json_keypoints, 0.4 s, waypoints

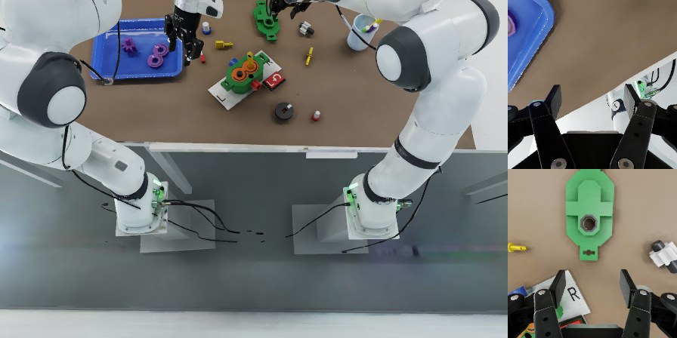R 574 -90 122, 12 25 -96, 25 -95 -21, 66. L 339 239 197, -29 33 -90, -72 -69 -2, 68. Camera -281 14 1001, 31 -1 -95, 1 -100 1
{"right": {"points": [559.6, -119.9, 237.0, 563.7, -49.6, 130.8, 585.0, -130.7, 112.6]}, "left": {"points": [374.8, 199.1, 304.4, 307.8, 208.3, 196.0, 371.2, 268.9, 197.5]}}

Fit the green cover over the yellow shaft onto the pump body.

{"right": {"points": [586.7, -93.3, 209.7, 600.5, -23.3, 104.1, 619.8, -105.8, 87.2]}, "left": {"points": [365.5, 208.0, 300.7, 298.6, 216.3, 192.1, 363.4, 275.2, 192.0]}}
